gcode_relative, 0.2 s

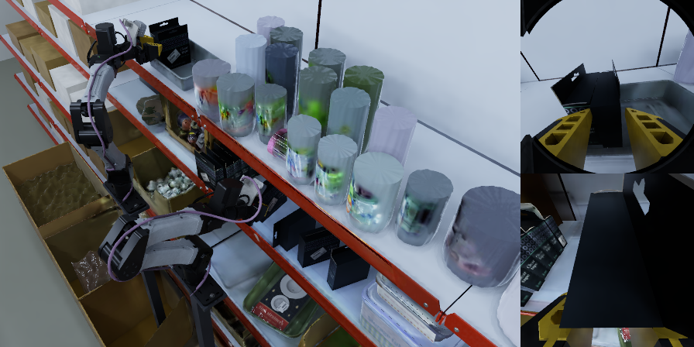R 269 -204 121, 89 10 -44, 10 -99 -1, 30. L 291 395 427, 100 1 -7, 0 -100 -10, 44. Camera -344 -961 1118, 47 58 -67, 77 -63 0

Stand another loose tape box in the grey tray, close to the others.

T1 G91 G1 X-39.2 Y21.9 Z11.2 A-0.2 B2.2 C10.3 S0.0
T2 G91 G1 X-12.8 Y0.6 Z0.2 A-0.2 B0.4 C0.0 S45.4
